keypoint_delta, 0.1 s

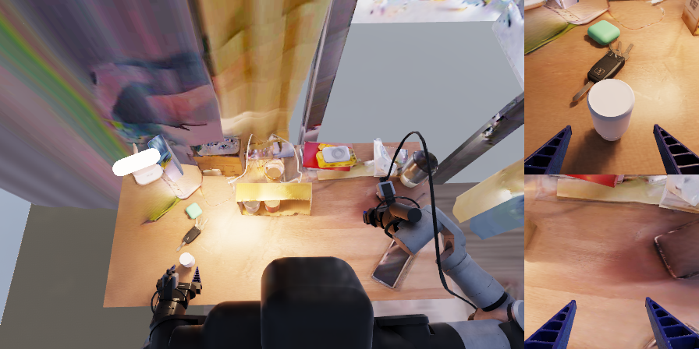R 351 1061 316, -10 87 49, 98 0 20, 66. L -280 1176 149, 7 50 86, 100 -1 -8, 78. Camera 1239, -1 92 39, 100 2 0

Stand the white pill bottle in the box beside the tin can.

R500500500505500501496500499 L501510517480500501519500499
